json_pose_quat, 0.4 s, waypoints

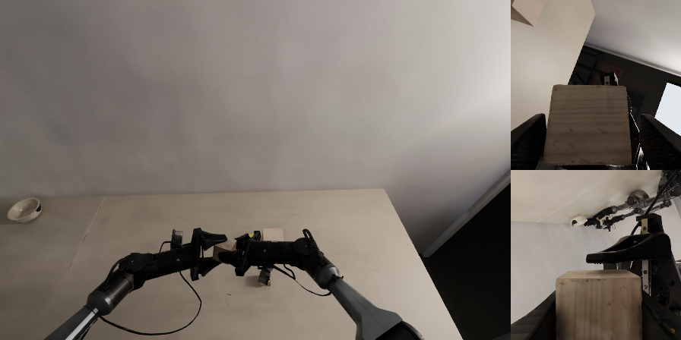R 282 22 301, 19 94 -28, -87 29 39, 49. L 283 40 310, 40 -86 -31, 36 -16 92, 71. Camera -42 -63 950, 70 0 -71, -1 -100 -1
{"right": {"position": [0.282, 0.022, 0.301], "rotation": [0.373, -0.368, 0.711, 0.469], "gripper": 0.049}, "left": {"position": [0.283, 0.040, 0.310], "rotation": [0.586, 0.761, 0.274, 0.050], "gripper": 0.071}}

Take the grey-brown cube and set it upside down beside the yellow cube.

{"right": {"position": [0.282, 0.021, 0.301], "gripper": 0.006}, "left": {"position": [0.286, 0.037, 0.307], "rotation": [0.586, 0.761, 0.274, 0.054], "gripper": 0.009}}
